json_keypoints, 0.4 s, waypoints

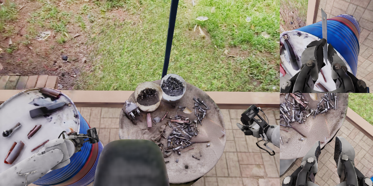R 399 -492 192, 54 45 -71, 64 -77 0, 27. L 331 274 103, 46 -9 -88, -86 -29 -42, 2. Camera 64 -34 1136, 46 2 -89, 2 -100 -1
{"right": {"points": [333.7, -546.0, 277.4, 383.4, -473.8, 192.2, 413.7, -509.7, 192.4]}, "left": {"points": [275.3, 284.4, 209.3, 321.3, 270.7, 98.7, 340.5, 277.1, 108.1]}}

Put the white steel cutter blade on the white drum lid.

{"right": {"points": [333.6, -546.0, 277.4, 383.2, -473.5, 192.2, 413.9, -510.0, 192.4]}, "left": {"points": [249.5, 402.3, 187.1, 299.6, 403.4, 77.7, 313.8, 414.8, 86.1]}}
